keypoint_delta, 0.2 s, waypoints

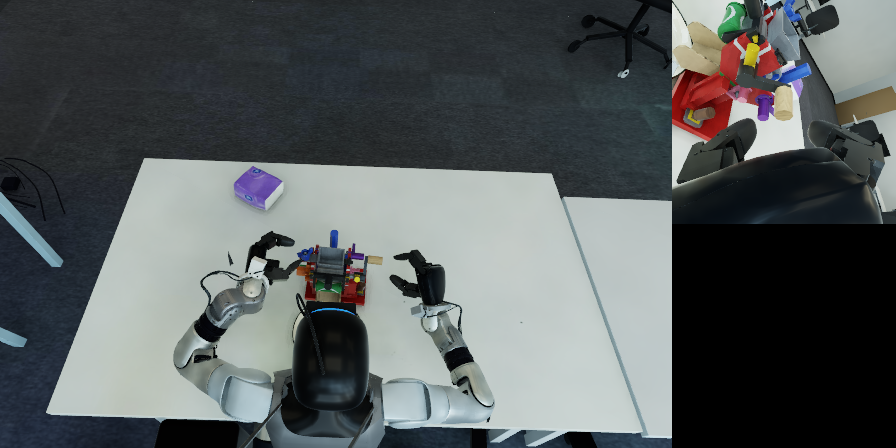R 170 875 471, -80 25 54, 6 -86 50, 45, tips -16 57 131, -17 111 128, -50 43 60. L -73 820 477, 92 15 37, -37 -3 93, 41, tips 9 56 126, 11 106 132, 45 40 55. Camera 1053, 2 83 56, 100 -3 0

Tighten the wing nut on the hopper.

R500500500500497502500504498t500499500i500501500m500500500 L515504502474544513484540528t500500500i500499500m500500500
